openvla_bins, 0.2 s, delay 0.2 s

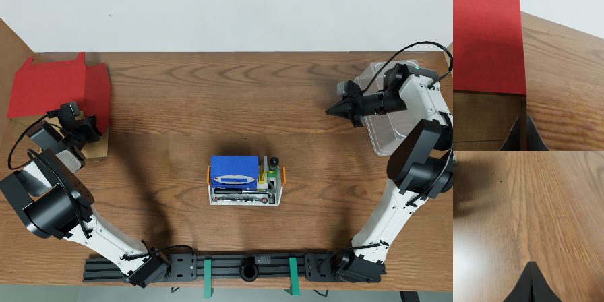R 311 -118 793, -79 8 61, 19 -91 37, 0. L -433 -105 854, 8 -67 73, 96 -15 -25, 3. Camera 820, -2 -37 -93

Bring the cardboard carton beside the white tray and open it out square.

128 128 128 128 128 128 0 132 127 127 128 114 134 0
